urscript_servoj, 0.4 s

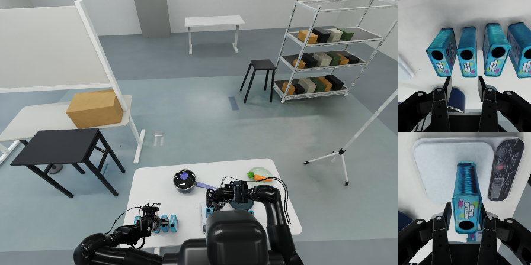R joints 97 -2 -26 75 -98 34 24, 331 -2 119, 0 27 -96, -100 1 0, 43. L joints -105 78 55 -125 62 -11 23, 274 316 150, 39 -14 -91, 13 99 -10, 45. Camera -77 63 1296, 69 0 -73, -3 -100 -3
servoj([1.6911, -0.0420, -0.4563, 1.3127, -1.7188, 0.5994, 0.4209]) # right
rq_move(130) # right
servoj([-1.8289, 1.3612, 0.9592, -2.1773, 1.0764, -0.1957, 0.3934]) # left
rq_move(124) # left

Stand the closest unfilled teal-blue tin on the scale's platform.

servoj([1.6891, -0.0572, -0.4300, 1.3286, -1.7288, 0.6203, 0.4202]) # right
rq_move(255) # right
servoj([-1.7378, 1.0043, 0.8527, -2.2704, 0.7126, -0.0082, 0.6879]) # left
rq_move(125) # left
